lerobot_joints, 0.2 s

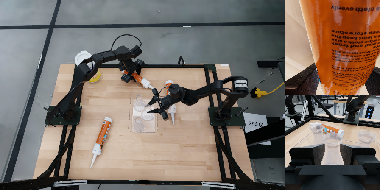R joints -10 99 37 46 -29 171, 3 -17 138, -32 91 -26, 95 32 -1, 32. L joints 43 138 110 -57 24 -103, 266 55 20, -25 -33 -91, 80 -60 0, 46. Camera -290 1 1029, 39 1 -92, 0 -100 -1
{"right_j1.pos": -10.4, "right_j2.pos": 99.5, "right_j3.pos": 36.6, "right_j4.pos": 45.9, "right_j5.pos": -28.8, "right_j6.pos": 171.3, "right_grip.pos": 40, "left_j1.pos": 43.0, "left_j2.pos": 137.6, "left_j3.pos": 110.1, "left_j4.pos": -56.9, "left_j5.pos": 23.9, "left_j6.pos": -102.5, "left_grip.pos": 58}

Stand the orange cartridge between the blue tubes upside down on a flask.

{"right_j1.pos": -10.4, "right_j2.pos": 100.4, "right_j3.pos": 36.2, "right_j4.pos": 47.2, "right_j5.pos": -28.7, "right_j6.pos": 171.6, "right_grip.pos": 0, "left_j1.pos": 43.0, "left_j2.pos": 137.7, "left_j3.pos": 110.3, "left_j4.pos": -57.1, "left_j5.pos": 23.9, "left_j6.pos": -102.5, "left_grip.pos": 2}
